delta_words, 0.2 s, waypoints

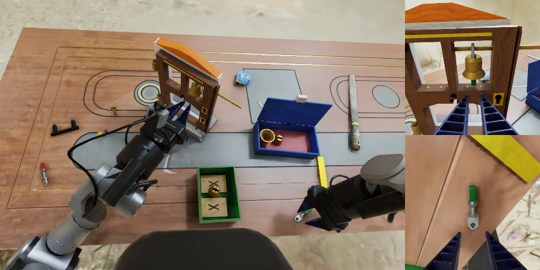R 373 679 67, -14 99 -8, 49 0 -87, 35. L 1 516 339, 53 3 85, 85 1 -53, 18. Camera 723, 8 90 43, 100 -9 0

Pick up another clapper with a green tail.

R left 1 down 12 near 1 tipaway 0 open 1 L close 1
